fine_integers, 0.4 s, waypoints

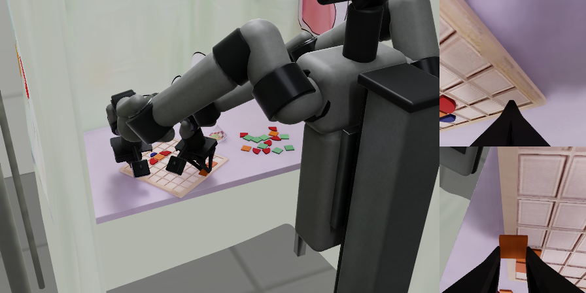R 413 105 26, 1 -30 -95, 89 43 -13, 24. L 539 274 18, 36 -3 -93, 9 100 0, 0. Camera -724 656 867, 76 -40 -52, -46 -89 0
41253,10495,2608,15429,25163,-3841,2407,53880,27399,1773,1219,27736,-228,0

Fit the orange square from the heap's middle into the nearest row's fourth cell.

41946,11183,2954,15342,25096,-3530,1866,53713,27476,1576,1217,27737,-228,0
